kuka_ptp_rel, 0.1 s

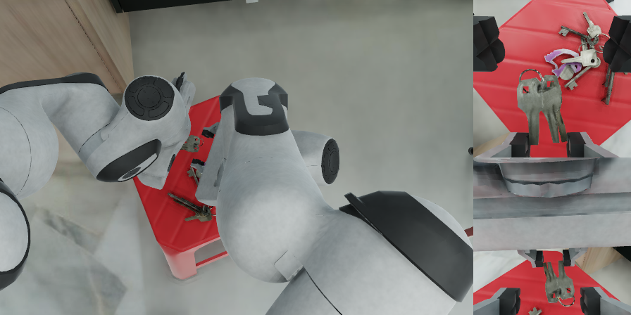R joints 58 40 -23 -127 136 135 -105, 447 80 140, 31 69 -65, 91 -42 -2, 48. L joints 26 45 -30 -128 64 158 101, 476 136 110, 2 -1 -100, -91 42 -2, 28. Camera 210 48 1157, 20 -3 -98, -13 -99 0

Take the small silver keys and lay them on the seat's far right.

R: PTP_REL {A1 -0.04, A2 -0.01, A3 0.03, A4 -0.03, A5 0.06, A6 -0.02, A7 -0.08}
R: GRIP(49.6)
L: PTP_REL {A1 -0.05, A2 -0.03, A3 0.01, A4 0.02, A5 -0.11, A6 -0.03, A7 0.08}
L: GRIP(21.0)
